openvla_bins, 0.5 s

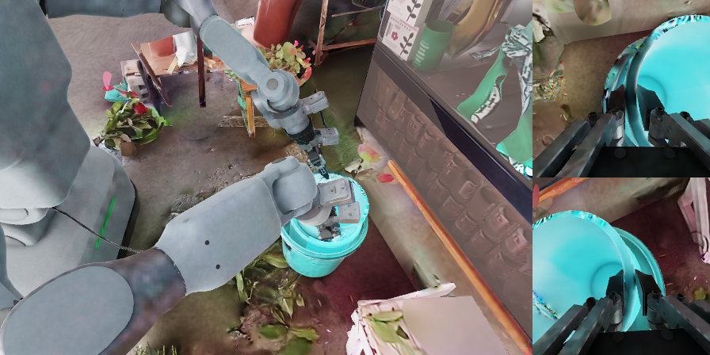R 178 132 764, 47 40 79, 3 88 -47, 14. L 171 -7 882, 48 65 59, 7 64 -76, 14. Camera 948, 0 -64 -77

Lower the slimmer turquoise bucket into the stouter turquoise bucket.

129 126 128 128 128 127 116 129 128 126 127 129 129 115
